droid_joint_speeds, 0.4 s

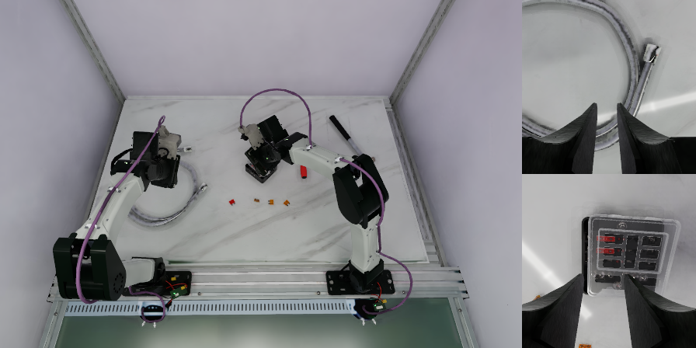R joints 35 115 86 -27 -10 -11, 379 -9 59, 35 46 -82, 77 -64 -3, 43. L joints -3 72 53 -38 7 10, 294 276 118, 54 -14 -83, -25 -97 0, 22. Camera -169 5 945, 50 -1 -86, -1 -100 1

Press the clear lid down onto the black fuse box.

[0.05, -0.14, 0.04, -0.02, 0.20, 0.26, 0.47, 0.00, 0.00, 0.00, 0.00, 0.00, 0.00, 0.74]
